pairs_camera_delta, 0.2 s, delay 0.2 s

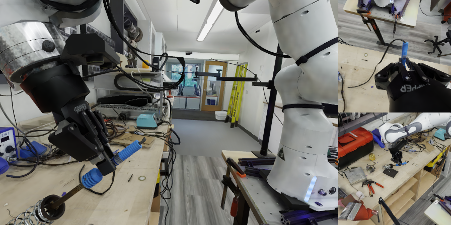R -105 85 271, 44 87 22, 13 18 -97, 22. Camera 337, 5 -98 -20

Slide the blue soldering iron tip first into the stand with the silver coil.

position x=-14 y=+7 z=+4 rotation rx=+2.1 ry=-0.5 rz=+0.6 grip=-22
